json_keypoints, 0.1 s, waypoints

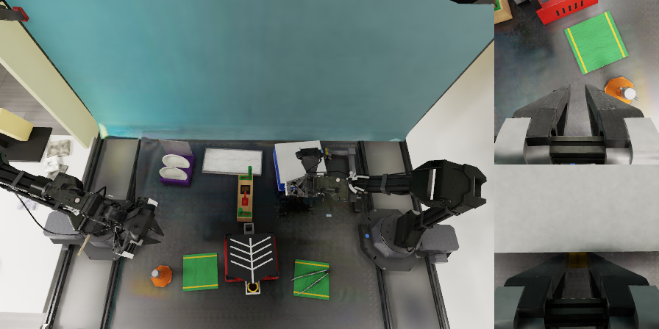R 164 -185 58, 33 5 -94, 13 -99 -1, 16. L -59 252 213, -15 -55 -82, -96 26 0, 14. Camera -232 8 1034, 44 1 -90, 4 -100 1
{"right": {"points": [123.6, -191.3, 170.8, 161.5, -167.4, 58.0, 166.2, -203.0, 57.8]}, "left": {"points": [-41.4, 318.1, 311.5, -75.8, 256.5, 213.0, -43.1, 247.5, 213.1]}}

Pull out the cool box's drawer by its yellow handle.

{"right": {"points": [103.9, -192.5, 170.9, 142.4, -176.0, 58.0, 145.2, -195.8, 57.8]}, "left": {"points": [-41.9, 318.1, 311.3, -76.6, 255.9, 213.1, -42.5, 247.0, 213.1]}}
